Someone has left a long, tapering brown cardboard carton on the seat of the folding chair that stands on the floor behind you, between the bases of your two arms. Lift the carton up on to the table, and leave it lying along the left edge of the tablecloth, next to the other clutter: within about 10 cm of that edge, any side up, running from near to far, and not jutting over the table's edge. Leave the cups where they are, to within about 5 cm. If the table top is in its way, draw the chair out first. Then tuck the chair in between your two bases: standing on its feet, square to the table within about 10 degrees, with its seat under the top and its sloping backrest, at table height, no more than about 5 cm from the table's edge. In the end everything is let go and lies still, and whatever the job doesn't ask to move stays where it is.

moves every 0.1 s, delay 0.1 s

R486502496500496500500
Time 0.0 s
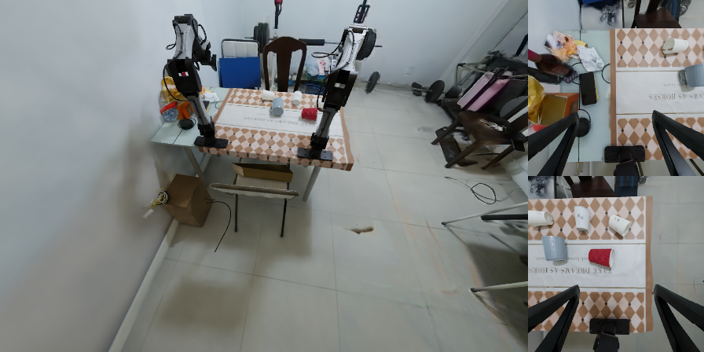C554 R594612486505588547599503485098 L421610518508587548599499487098

R472504492499492501500
R460505487499489501500
R456503484499488502500
R458503482499489502500
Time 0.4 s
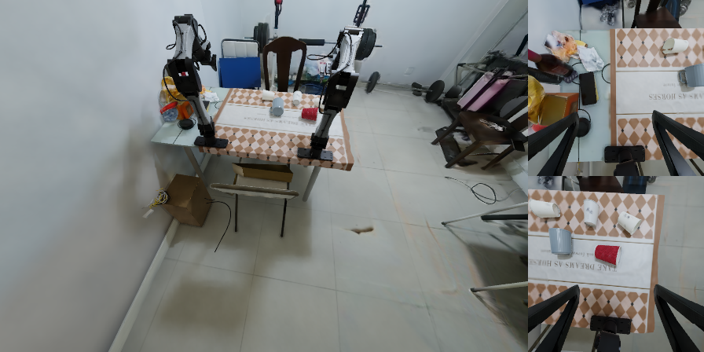C554 R586613485500588547600503495098 L421610518508587548599499487098

R459505482498489502500
R458507481497489502500
R459507481497490502500
R460507481497491502500
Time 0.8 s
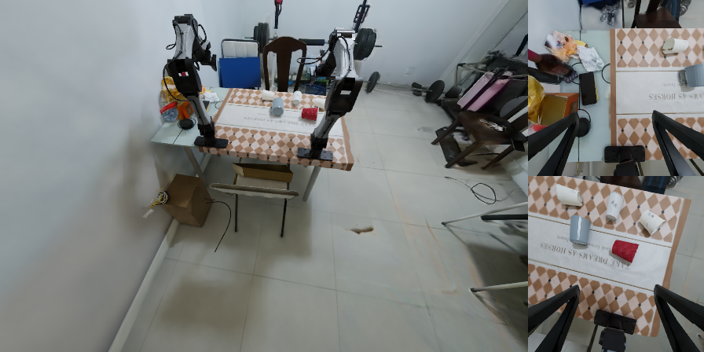C554 R570615481489588545599505513098 L421610518508587548599499487098

R461507480497491501500
R462507481497491501500
R464507479497491501500
R465506478497492501500
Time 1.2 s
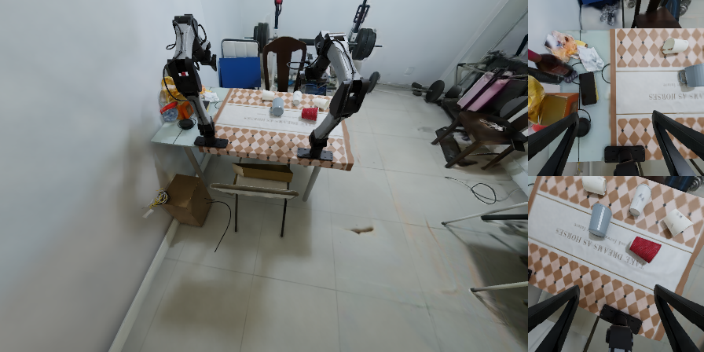C554 R556617476482589541596507527098 L421610518508587548599499487098

R466506478498492501500
R467505476498491501500
R468505475498491501500
R469504476498491501500
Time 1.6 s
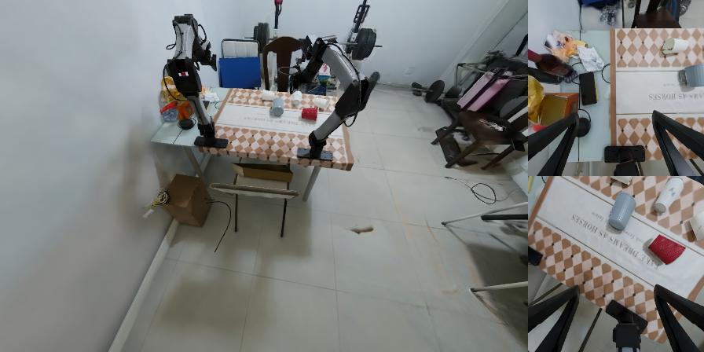C554 R545619469476590536592509539098 L421610518508587548599499487098

R470505474498491500500
R471505472498491500500
R473505472498491500500
R474505471498491500500
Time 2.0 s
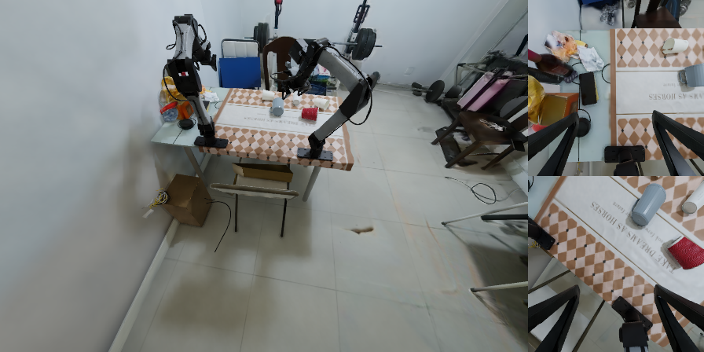C554 R534620460470591529584511553098 L421610518508587548599499487098

R475505469498491500500
R476505469497490500500
R478505468497491500500
R479506467497491499500
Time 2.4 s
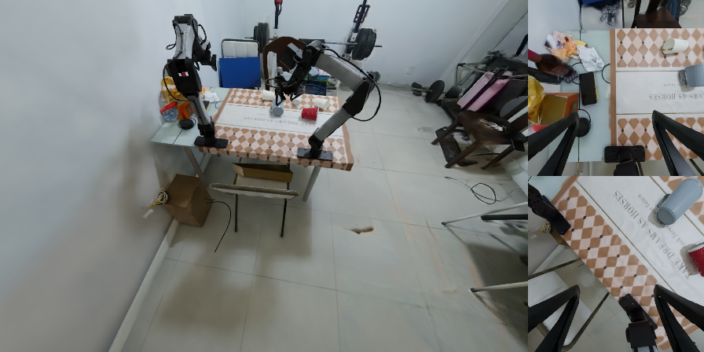C554 R525621449466591522575513565098 L421610518508587548599499487098

R479506466497490499500
R480506465497491499500
R481506465498491499500
R482506465498491499500
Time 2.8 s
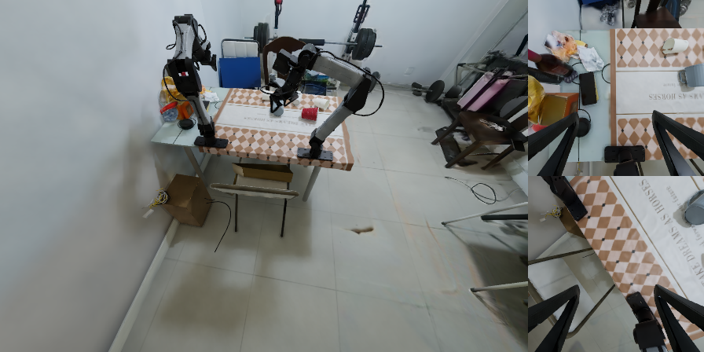C554 R518622437463592513565515575098 L421610518508587548599499487098

R482506465498492499500
R482507465499492498500
R482506465499492499500
R482505465500492499500
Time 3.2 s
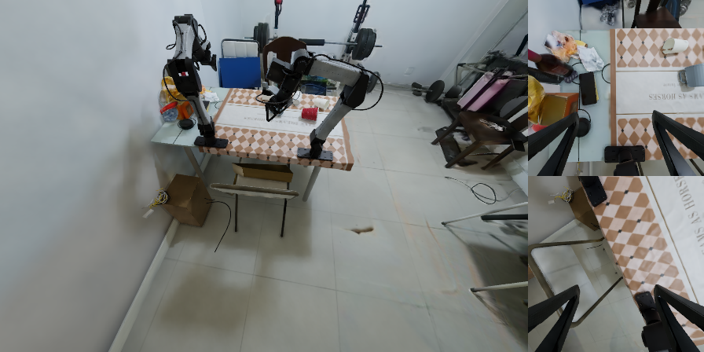C554 R512625424464593505554516583098 L421610518508587548599499487098

R481504465500493500500
R481503465501493501500
R480502464501494501500
R480501464501494502500
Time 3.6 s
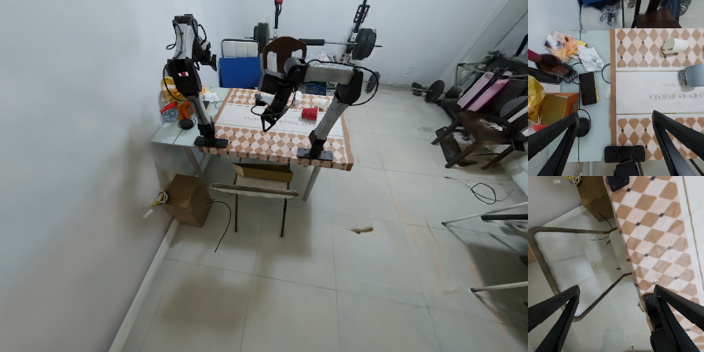C554 R507628412467594500544516589098 L421610518508587548599499487098

R480501465502494501500
R481503464502494501500
R481504463503494501500
R482504464503495501500
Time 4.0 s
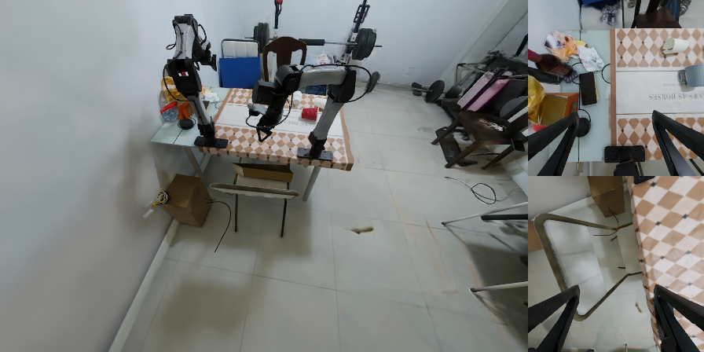C554 R501631398469595497534514593098 L421610518508587548599499487098

R482505464503495501500
R482505464503496501500
R483506464504496500500
R484506463504495500500
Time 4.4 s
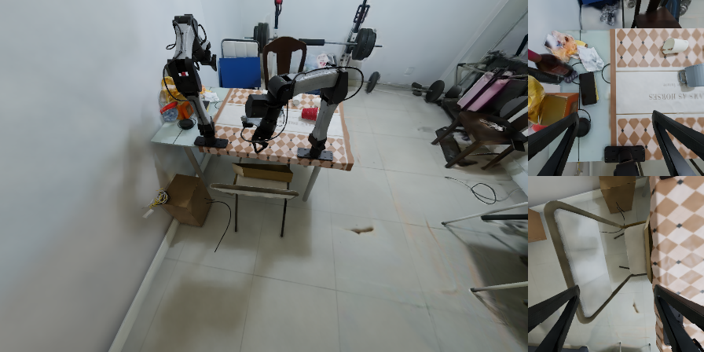C554 R497634386470595497527512595098 L421610518508587548599499487098

R484507463505495500500
R486507464505495500500
R486508463505495500500
R487509464505495499500
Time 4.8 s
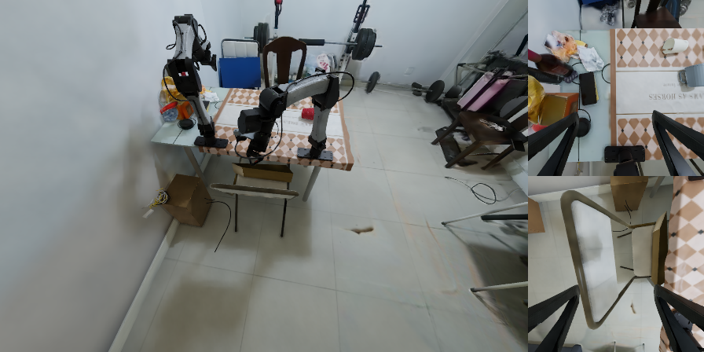C554 R492638373472596497520509598098 L421610518508587548599499487098

R488510466505495498500
R490512466507496498500
R494514470508497498500
R497514474508498498500
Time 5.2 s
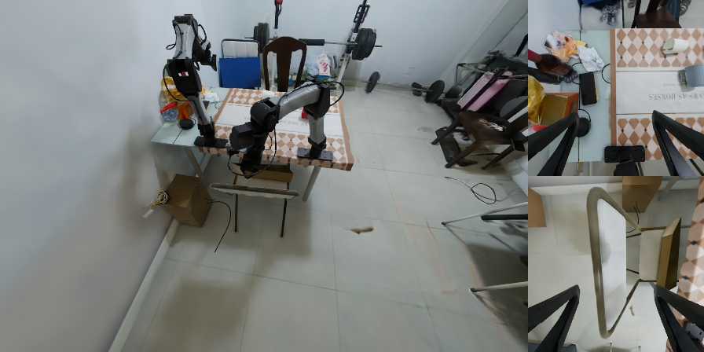C554 R486642360472596497513507599098 L421610518508587548599499487098

R499512482507499498500
R500510488507501499500
R500509491507502499500
R502509493507502499500
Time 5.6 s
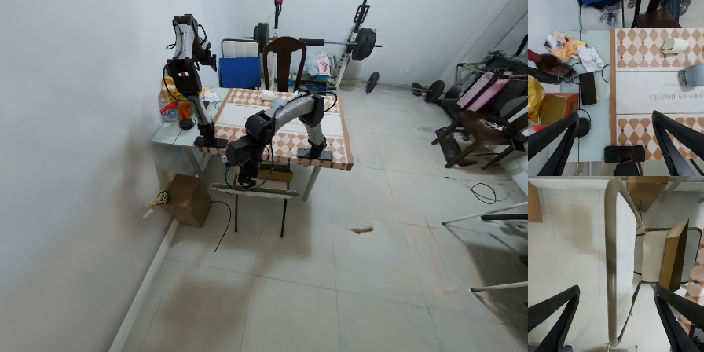C554 R484646352473596499511504599098 L421610518508587548599499487098

R502508494507501499500
R503508497507501499500
R502506497506501499500
R502506498506501499500
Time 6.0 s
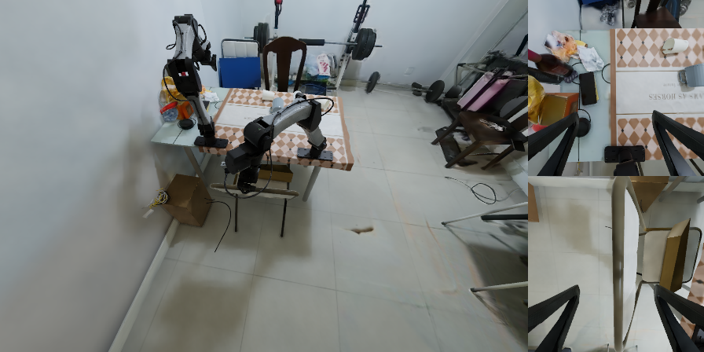C554 R483648348474596502511501599098 L421610518508587548599499487098

R502506497506501499500
R503506498506501499500
R504505501506501499500
R505503503505501499500
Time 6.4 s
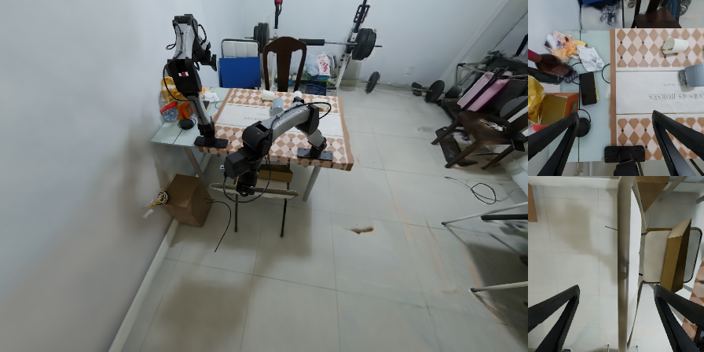C554 R483650346474597503511500599098 L421610518508587548599499487098

R504502505505501500500
R504502504504500500500
R504502504504500500500
R504502503504500499500
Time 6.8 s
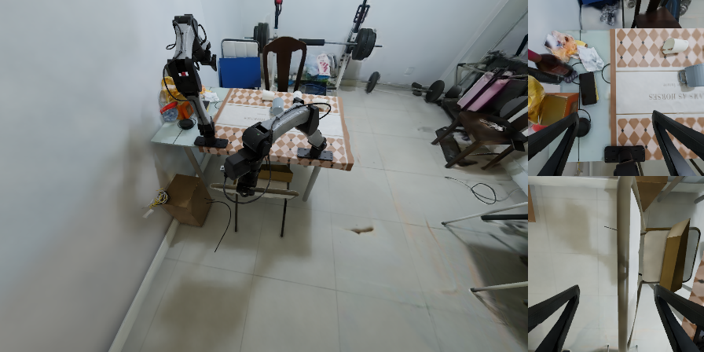C554 R483650346474596504512499599098 L421610518508587548599499487098

R503502503503500499500
R502502503
hold
hold
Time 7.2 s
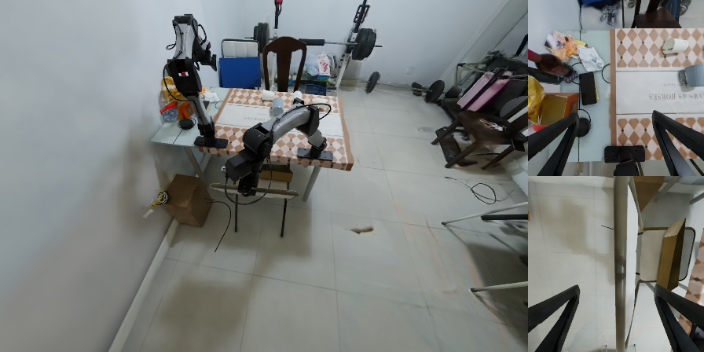C554 R484650347474596507512496599098 L421610518508587548599499487098

hold
R499509500
R498518500
R497529500501500500500
R494531498
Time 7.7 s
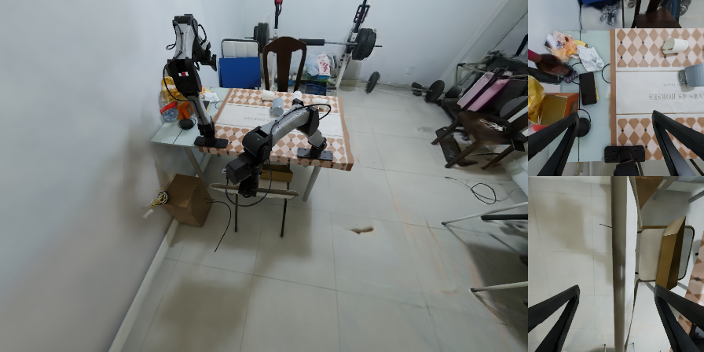C554 R485656348477597510511492599098 L421610518508587548599499487098

R491528496498500503500 L511503491499504500500
R489526494497500504500 L522506483498507500500
R488516488495500505500 L532508474497510499500
R489509484493500505500 L535506469498511499500
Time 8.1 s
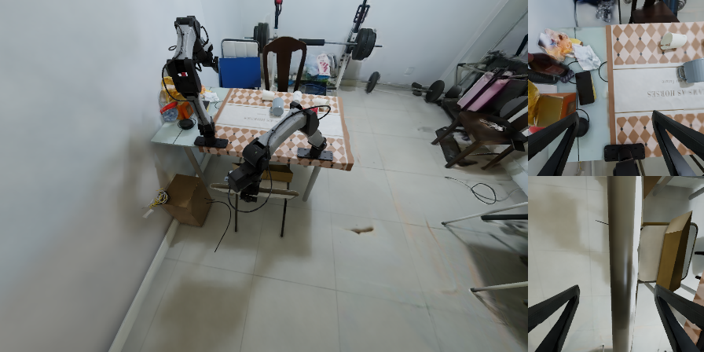C554 R485665348478597511511491599098 L425612516510589545598498481098

R490505481492500504500 L532505468498510499500
R493505479492500503500 L532507468497509499500
R496505477492500501500 L531508469496509499500
R497504476492500501500 L530509470496508499500
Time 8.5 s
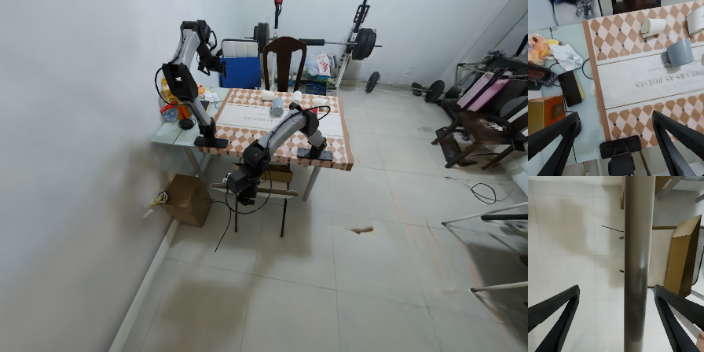C554 R482667344473596506512497599098 L439615506518589541594497465098

R497501474491500501500 L530509469496508499500
R496497472489500501500 L530509469496508499500
R496496470488500501500 L528508470496507499500
R495496465486499502500 L528509471496506499500
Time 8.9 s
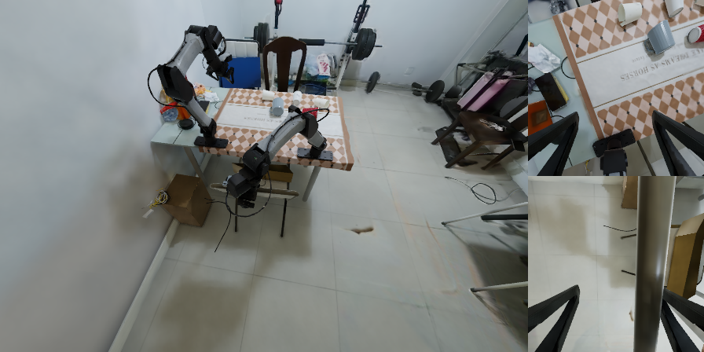C554 R482668342474596507514497599098 L452618496525591534587494452098

R495496459485499502500 L528509470497506500500
R494495454483499503500 L527509471497507500500
R493495449481498503500 L526508472498507499500
R493494443478497504500 L526508473498506498500
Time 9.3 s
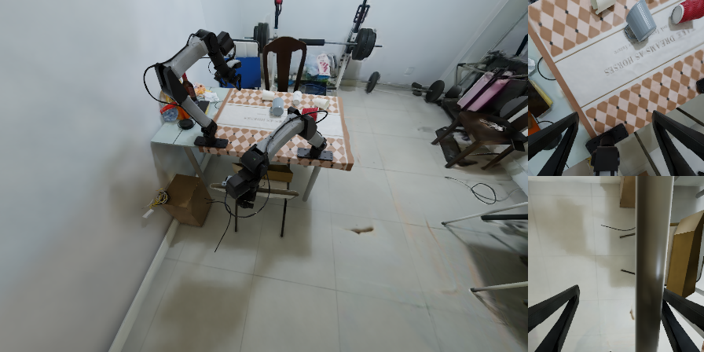C554 R482668342475596508516496599098 L461621487527592527581493442098

R493494438476497505500 L526509473499507498500
R492494432474496506500 L525509472499507498500
R491493426472496506500 L524510471500508498500
R492494427473495506500 L516505481500504498500
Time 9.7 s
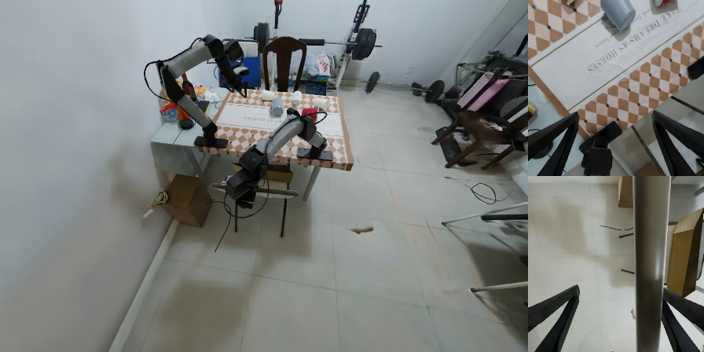C554 R481668342475596509518496598099 L471626475530593519572491431098

R491494424471495506500 L515505483500503498500
R493494427472494506500 L509501492
R492495425471494506500 L513507482501505499500
R492496428472494505500 L509506488501503499500
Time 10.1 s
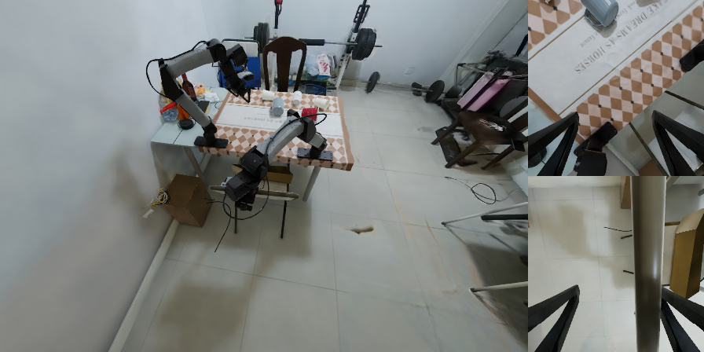C554 R481667339473596507519498598099 L475627470532593517568490427098

R492496424471494505500 L512509480500506500500
R492496426471494505500 L508505489
R492497423470494505500 L512507482500505500500
R493498427471494504500 L508506489
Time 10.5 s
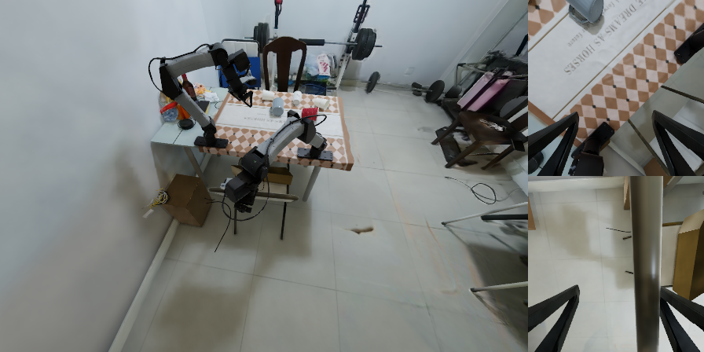C554 R480667337471596504519501598099 L479630464533593514562490422098

R493498423470494504500 L511510480501506500500
R494499425471493504500 L507508487501503500500
R494499427472493504500 L504505492
R494500424471493504500 L507507487501503499500
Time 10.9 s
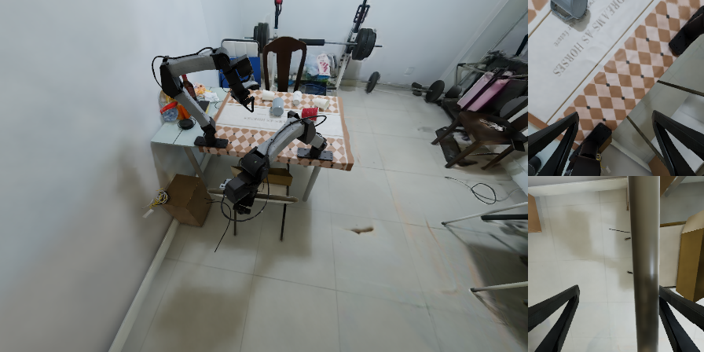C554 R479666334470595502520505598099 L482633457533594511556490417098

R495500426472493503500 L506506490
R495501423471493504500 L508510481501506500500
R496501425472492503500 L506506489501503500500
R496502423471492503500 L507510480501506501500
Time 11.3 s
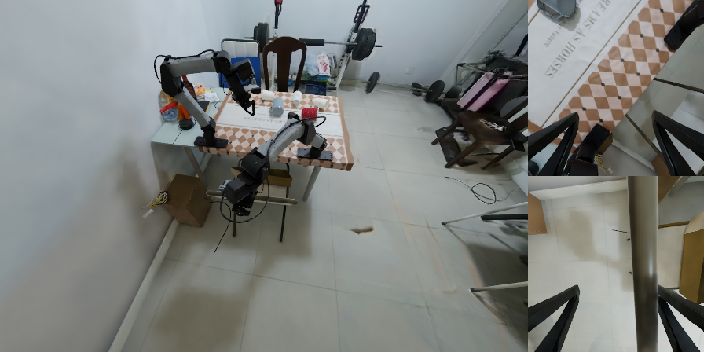C554 R479665332469595499520507598099 L483635453533594509551490415098

R496502426472492503500 L505507486501504500500
R496503423471493503500 L506512478501506501500
R497503426472492502500 L504508487501503500500
R497504423471492502500 L506511481501505500500
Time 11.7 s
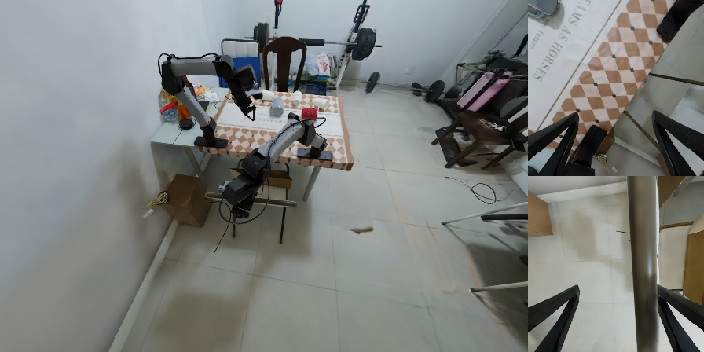C554 R478665329467594496520511597099 L485638446533594507544491411098

R498504425472492502500 L504507488501503500500
R498505423471492502500 L504511479502506500500
R499506425472492501500 L503508486502504500500
R499506422471492501500 L503512478502506501500
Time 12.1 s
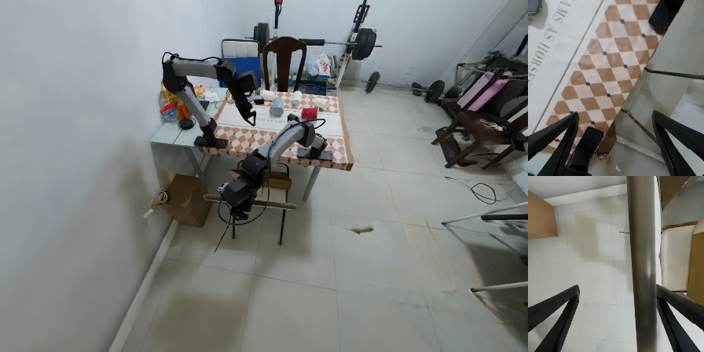C554 R477664326465593493521515597099 L486641438532595504536492407098

R500506425472492501500 L503508487502503500500
R501507428473491501500 L502506493
R502508426473491501500 L502508488502503500500
R502509424472491500500 L502513477502507500500
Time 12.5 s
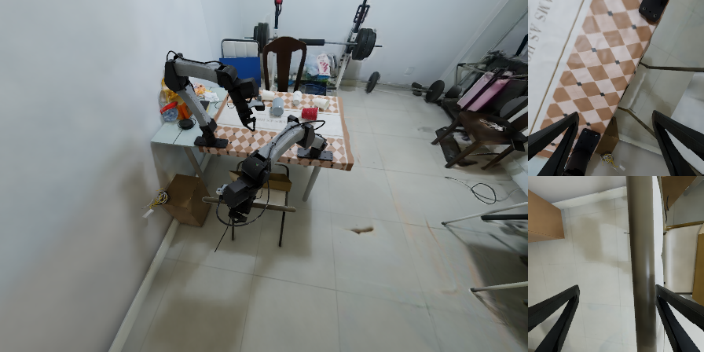C554 R476663323463592489521519596099 L487643434532595504532493406098

R502510426473491500500 L501512479502506501500
R503510423472491500500 L502514476502507501500
R504511427474491499500 L503508487502503499500
R504512425473491499500 L502511481502505500500
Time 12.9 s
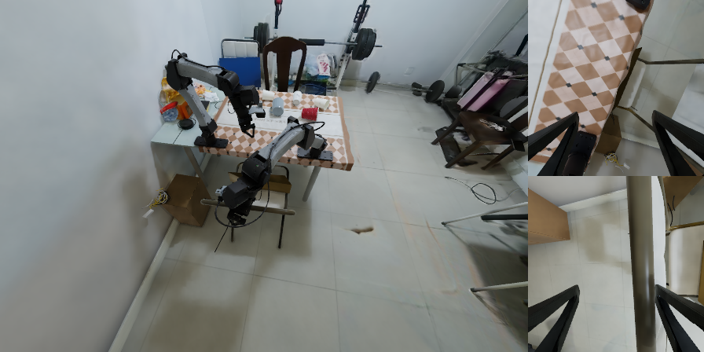C554 R475663320462591486521523595099 L487647426531595502523494403098

R505512429475490499500 L501508488502503500500
R506513427474490499500 L502512479502506500500
R506514425474490498500 L502516473503508501500
R507515428475490498500 L501513478502506500500
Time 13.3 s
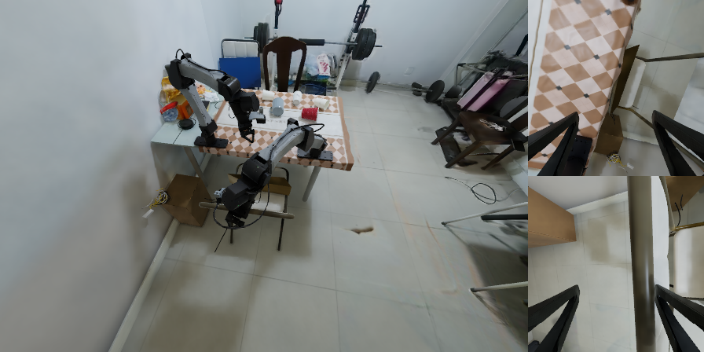C554 R474662316460590482521528594099 L487650420530595500516495401098

R508515427475490498500 L502514478502506500500
R510517428475489497500 L503516476502506500500
R511518429476489497500 L505523470503508500500
R512519431477489497500 L504526467503510501500
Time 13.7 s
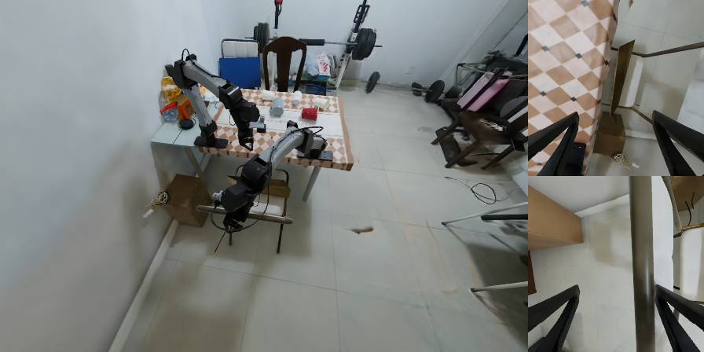C554 R472661311457587476520535592099 L487657409528596499504498400098

R512520433478489496500 L507529471502508500500
R514521436479489496500 L509531473501507499500
R515522439480489495500 L509532475501507499500
R517524446483489494500 L509535478501506499500
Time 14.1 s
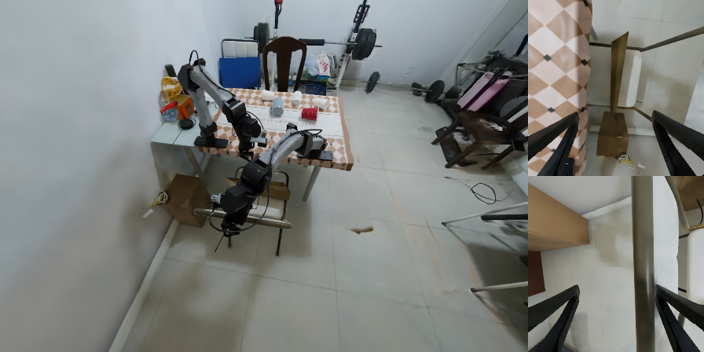C554 R471660307455585472519540590099 L488666400526597498496499400098

R518526452486489493500 L511537480501506499500
R519527457488489493500 L511538482501505499500
R520527464490489492500 L511540485500504499500
R521528470493489492500 L512540488500503498500
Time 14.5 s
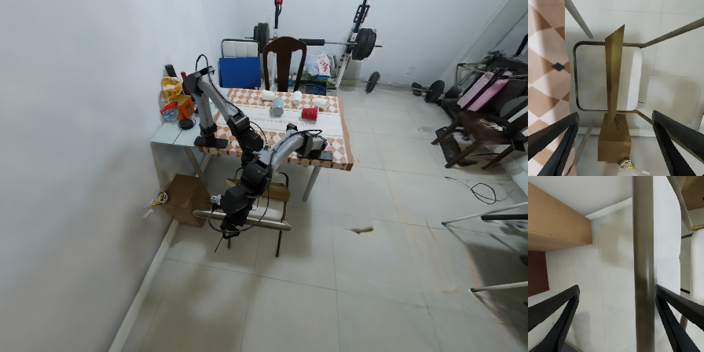C554 R470659306454584470519542589099 L491680394524597499491501400098

R522529475495489491500 L512540490
R523530482497489490500 L513541491
R524531487499490490500 L513539492
R524530491500490489500 L512535493
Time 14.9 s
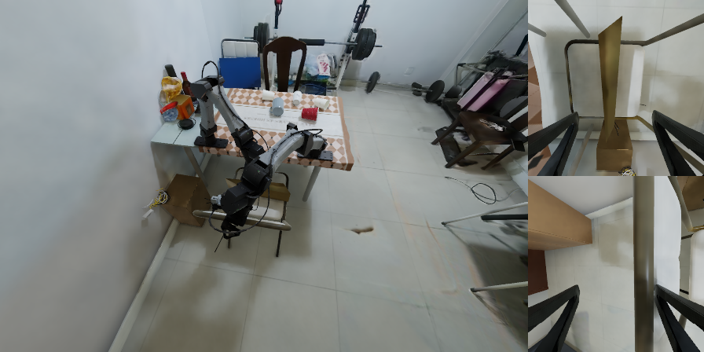C554 R471660306455584470517540590099 L494694392524597499490501401098

R522527491499491489500 L510527494
R520523491498492490500 L509522495
R519522492499493490500 L507518497
R518520492498494491500 L505517498500501500500
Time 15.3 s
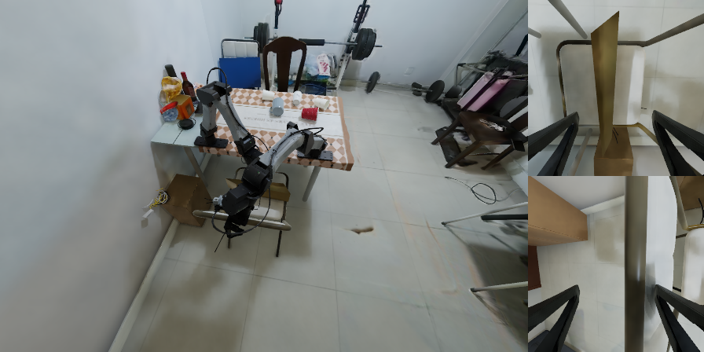C554 R473662308458586472516537591099 L496701390525597498489501401098

R518519494499494491500 L504515500
R518520495499494491500 L503513500
R518520496500494490500 L504511500
R518520497500494490500 L504510500
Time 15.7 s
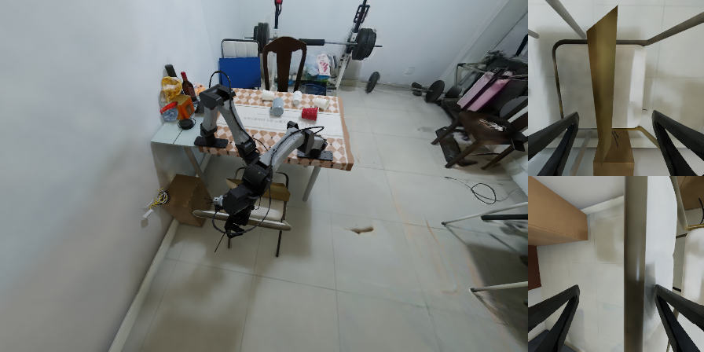C554 R473662308457586472515538591099 L497705389525597498488501401098

R518520498501494490500 L505510500
R518520498501495490500 L505509500
R517519498501495490500 L504506500
R517519498500495490500 L504502500
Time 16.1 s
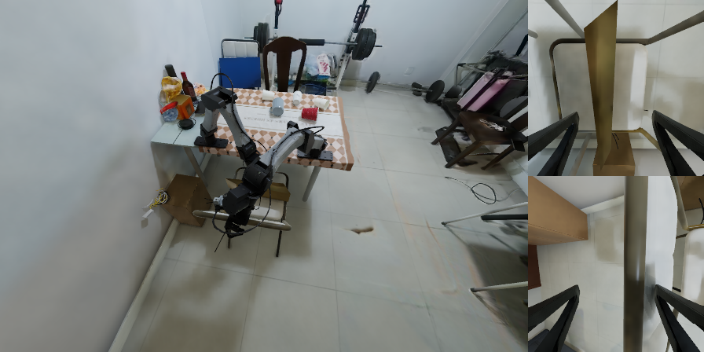C554 R473663308458586472515538591099 L497708389525597498488501401098

R517519498500495490500 L504500500
R511514497499496494500 L503501500
R506508495498497496500 L503501500
R504506495498498498500 L503501500
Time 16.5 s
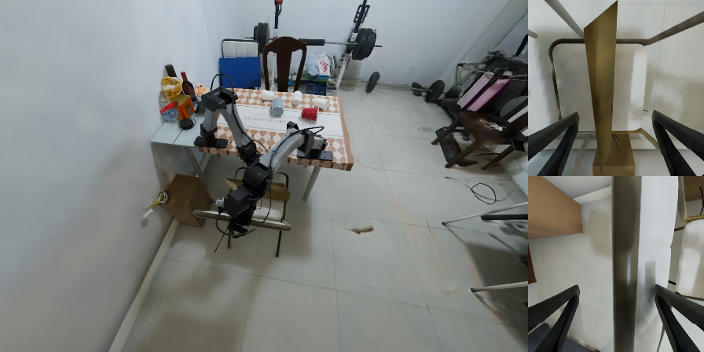C554 R477666309465590473516534593099 L497708389525597498488501401098

R502503494498498499500 L502500500
R502503494498498498500
R502503494498498499500
R502503494498498499500
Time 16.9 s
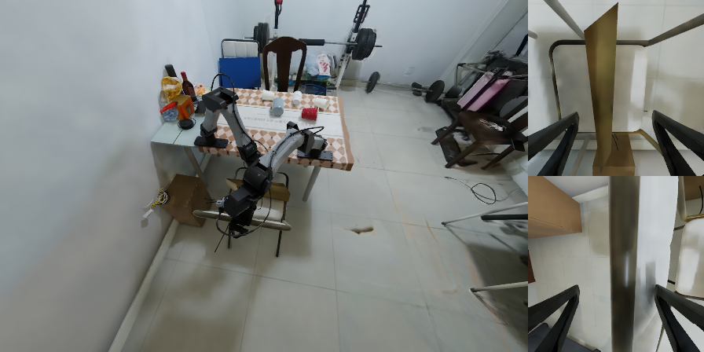C554 R477667309465590473515534593099 L498708389525597498488501401098

R502503494498498499500
R499503498498498498500 L501510505501500505500
R495503502498498498500 L502519509501500509500
R492504505 L504531515502501515500
R489504507499499498500 L501537519503501519500
R490504506 L498530515503502516500
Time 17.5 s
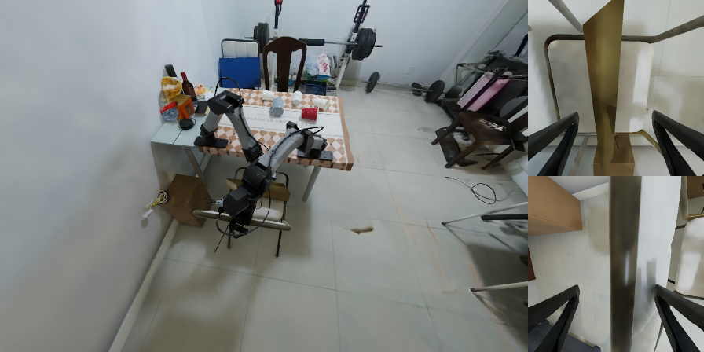C554 R477667309468590471514535593099 L502717392515599499490500401098

R486504509 L494530511502503514500
R484503512502500501500 L492530509502503512500
R484501511 L493524506501503509500
R482498512502501503500 L493524506501502507500
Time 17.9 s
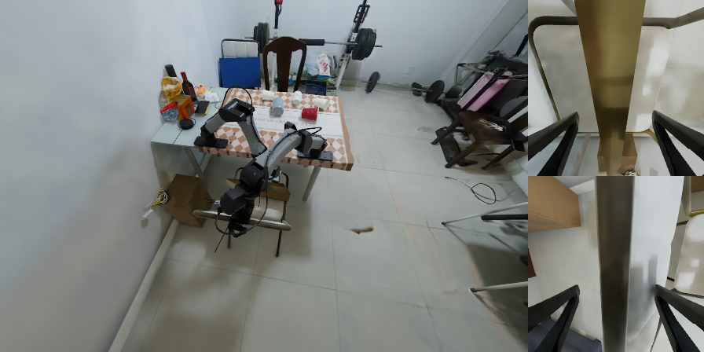C554 R476670311472591471515534593099 L502727395504600501488501401098

R483494511501501503500 L493520504501501505500
R482491511501501504500 L495521501500501503500
R483489511501501504500 L495516501
R484489511501501504500 L497513501
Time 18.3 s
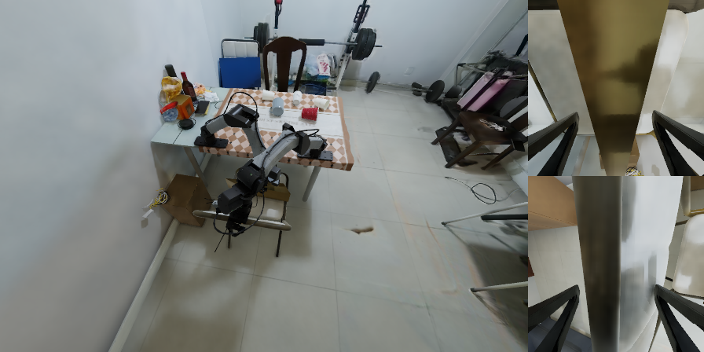C554 R474671312473592471515534593099 L501733396500600502487502401098

R486489511501501504500 L499511500
R486489511502502504500 L499512500
R486489511502502504500 L498512500
R486489511502502504500 L498511500
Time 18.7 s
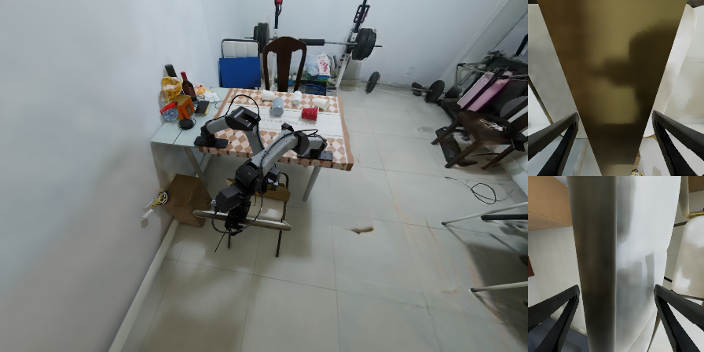C554 R473671313473592471514534593099 L501737396500600501487501401098

R486490513502502504500 L499510500
R486490513502502504500 L499510500
R487490512502502504500 L498508500
R488490510502502504500 L498505501
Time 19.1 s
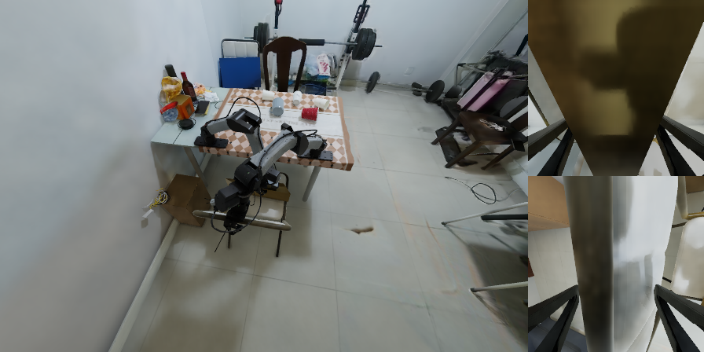C554 R472671314473592471515533593099 L501739396501600501487501401098

R489490509502501504500 L497502501
R489490509501501504500 L498502501
R489489509501502504500 L497501501
R490490508501502504500 L497502501
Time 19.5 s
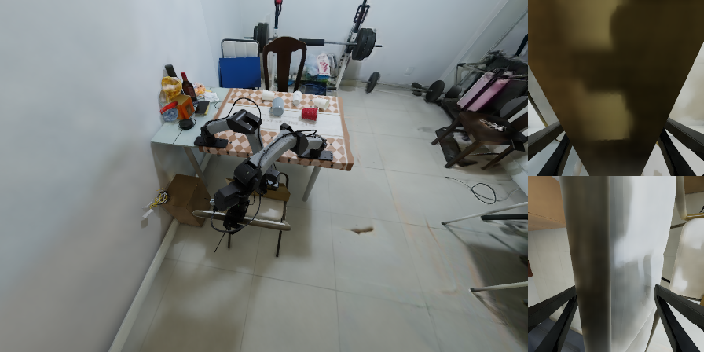C554 R472671314473592472514533593099 L501740396501600501487501401098

R492490506501502503500 L497502501
R495490503501501503500 L497502501
R497491501 L497501501
R500498501 L498501501
